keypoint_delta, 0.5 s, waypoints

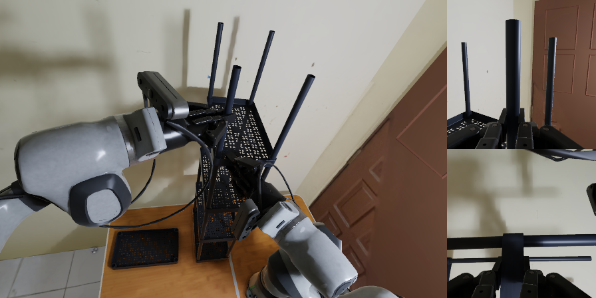R 88 404 393, -60 -2 80, 2 -100 -2, 28. L 55 264 394, 83 1 56, 56 0 -83, 16. Camera 1174, 12 67 73, 99 -17 0

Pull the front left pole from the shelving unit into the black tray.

R499511503503478501501534503 L489483519510502474534502450
